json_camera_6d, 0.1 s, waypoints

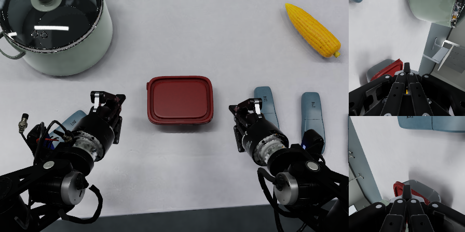R 133 -15 836, -28 -48 83, -9 87 48, 0. L -117 -36 811, 26 -57 78, -14 -82 -55, 0. Camera 877, -1 -31 -95
{"right": {"position": [0.133, -0.015, 0.836], "rotation": [0.957, -0.057, 0.284, -0.090, 0.874, 0.477], "gripper": 0.000}, "left": {"position": [-0.117, -0.036, 0.811], "rotation": [-0.955, -0.038, 0.293, -0.136, -0.823, -0.552], "gripper": 0.000}}

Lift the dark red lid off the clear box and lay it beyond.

{"right": {"position": [0.125, -0.001, 0.846], "rotation": [0.958, -0.049, 0.282, -0.086, 0.890, 0.448], "gripper": 0.000}, "left": {"position": [-0.105, -0.011, 0.830], "rotation": [-0.958, -0.017, 0.287, -0.140, -0.846, -0.514], "gripper": 0.000}}
